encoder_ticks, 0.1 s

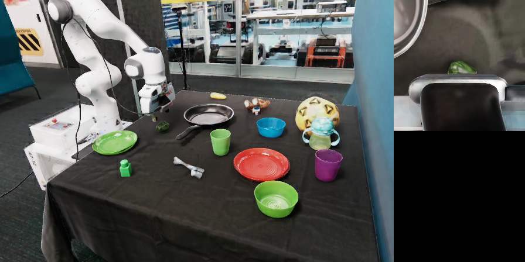R joints 0 -21 -8 -159 -3 139 44, 368 -40 86, -1 1 -100, -5 -100 -1, 81. Camera 1008 -912 554, -42 78 -47, 90 44 -7
2052,1808,1961,239,2014,3633,2549,81

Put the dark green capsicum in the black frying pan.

2050,1831,1959,221,2010,3681,2546,81
